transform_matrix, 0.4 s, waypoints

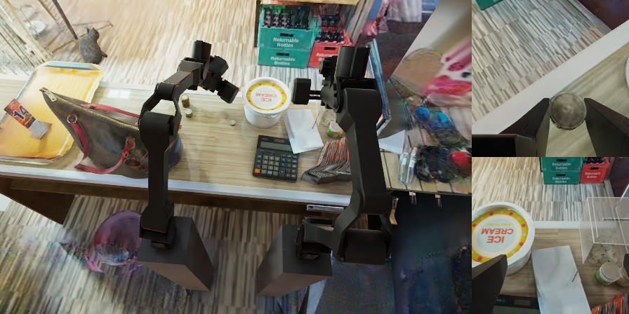R 353 -209 289, 77 1 -64, 1 -100 -1, 86. L 546 82 79, 51 -41 -76, -61 -79 1, 21. Camera -183 -9 833, 50 3 -87, 7 -100 1
right matrix: 0.641 0.005 0.767 0.353 -0.005 -1.000 0.011 -0.209 0.767 -0.011 -0.641 0.289; gripper: 0.086
left matrix: 0.605 -0.608 0.514 0.546 -0.453 -0.794 -0.406 0.082 0.655 0.013 -0.756 0.079; gripper: 0.021

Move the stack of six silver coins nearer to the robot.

right matrix: 0.642 0.006 0.767 0.353 -0.006 -1.000 0.013 -0.209 0.767 -0.013 -0.642 0.289
left matrix: 0.768 -0.123 0.628 0.444 -0.083 -0.992 -0.093 0.084 0.635 0.020 -0.772 0.072; gripper: 0.013
